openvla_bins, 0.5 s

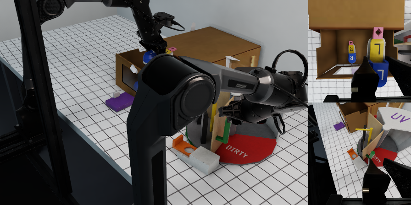R 204 35 789, -18 25 95, 98 -3 19, 32. L 12 -162 1105, 29 68 67, 58 43 -69, 46. Camera 626, 0 -85 -53

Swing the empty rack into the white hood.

127 133 139 129 126 121 81 128 128 128 128 128 128 0
